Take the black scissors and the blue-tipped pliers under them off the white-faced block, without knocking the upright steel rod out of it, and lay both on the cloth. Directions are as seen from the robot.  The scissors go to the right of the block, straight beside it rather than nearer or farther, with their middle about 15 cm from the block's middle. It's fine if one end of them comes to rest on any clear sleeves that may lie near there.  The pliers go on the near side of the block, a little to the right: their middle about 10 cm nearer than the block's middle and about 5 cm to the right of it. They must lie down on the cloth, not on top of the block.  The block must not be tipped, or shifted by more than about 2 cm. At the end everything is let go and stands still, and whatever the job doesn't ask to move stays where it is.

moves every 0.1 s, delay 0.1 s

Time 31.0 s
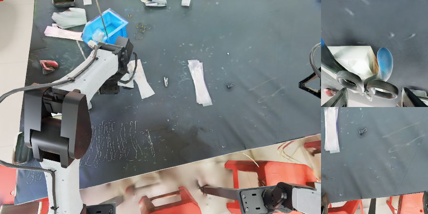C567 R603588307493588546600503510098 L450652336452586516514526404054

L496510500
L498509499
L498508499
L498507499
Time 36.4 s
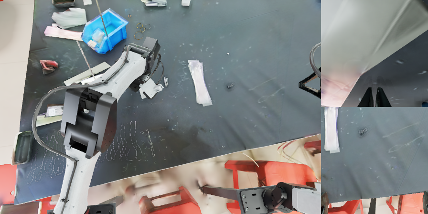C567 R603588307493588546600503510098 L478659345474593525444506418006

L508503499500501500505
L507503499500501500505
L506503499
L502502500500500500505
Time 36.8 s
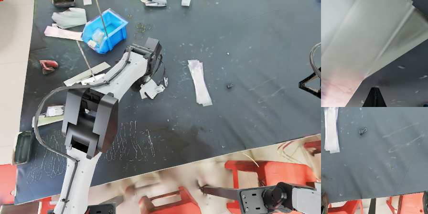C567 R603588307493588546600503510098 L480660344474593525443506418000

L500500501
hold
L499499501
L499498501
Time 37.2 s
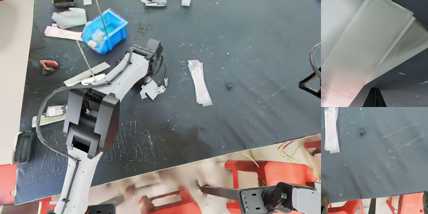C567 R603588307493588546600503510098 L481661344474593525442506419000

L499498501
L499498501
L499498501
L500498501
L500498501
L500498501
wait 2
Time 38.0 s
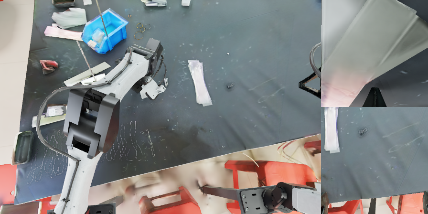C567 R603588307493588546600503510098 L481660345474593526442506419000

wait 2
L502491496
L504481494
L502472491500492499540
L499465489502484498540
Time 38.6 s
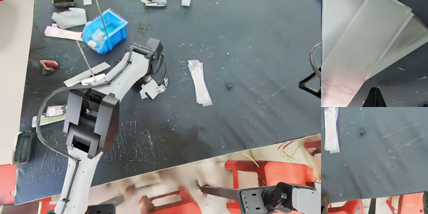C567 R603588307493588546600503510098 L481659344474593525443506418008

L494466488503478498529
L488470486503475498506
L484473486503474498500
L481473487503473498500
